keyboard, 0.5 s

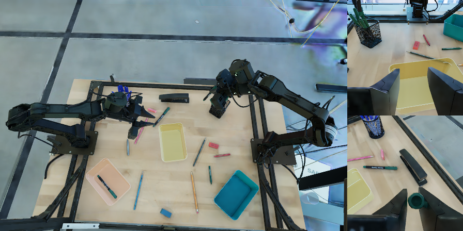R 180 762 477, -61 70 37, 55 3 84, 10. L -89 834 362, 90 43 -5, -5 0 -100, 28. Camera 1039, 1 91 42, 100 -1 0

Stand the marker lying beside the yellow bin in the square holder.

R> d96 r5 s7 k6 e12 l9 x10
